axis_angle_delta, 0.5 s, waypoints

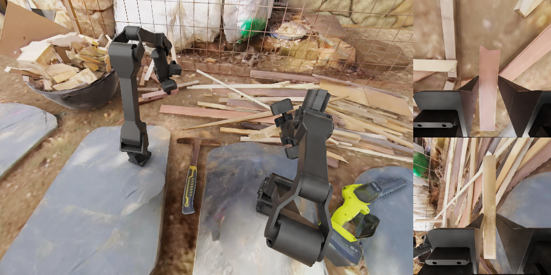R 236 -213 166, 60 22 -77, -55 -59 -59, 16. L 362 321 71, 0 -7 -100, -69 -73 5, 28. Camera -266 -126 690, 56 21 -80, 37 -93 2

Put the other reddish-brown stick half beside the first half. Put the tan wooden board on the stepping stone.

right position: -8.1 9.4 -1.3; rotation: -0.10 0.04 0.99 25.5; gripper: 0.0
left position: 2.5 -0.6 -5.0; rotation: 0.45 -0.89 0.05 1.2; gripper: 0.0
